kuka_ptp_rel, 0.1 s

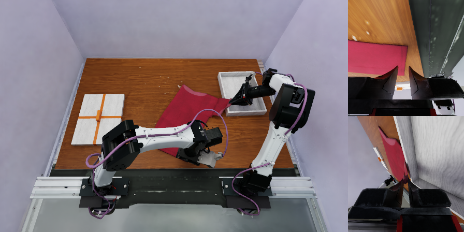R joints -16 129 94 -55 -50 2, 408 -291 69, 23 73 -64, -20 -61 -77, 11. L joints -73 118 90 -63 -1 38, 134 -25 57, 2 1 -100, -94 34 -1, 30. Camera -118 20 844, 49 -1 -87, 0 -100 2

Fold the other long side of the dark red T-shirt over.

R: GRIP(0.0)
L: PTP_REL {A1 -0.03, A2 0.03, A3 -0.06, A4 0.05, A5 0.00, A6 -0.03}
L: GRIP(29.6)
